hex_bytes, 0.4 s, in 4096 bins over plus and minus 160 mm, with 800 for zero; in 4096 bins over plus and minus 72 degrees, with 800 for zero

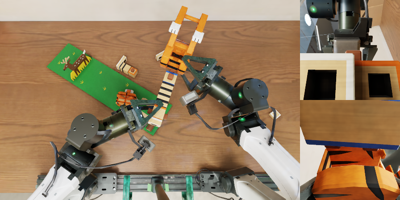R 97 462 264, -80 -9 59, 0 -99 -15, 73. L 20 475 144, 90 1 43, -5 99 9, 63. Camera 784, 0 95 33, 100 0 0

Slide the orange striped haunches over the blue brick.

85C7C67857E67BF825A6480980A80C7ED8287FAC0A
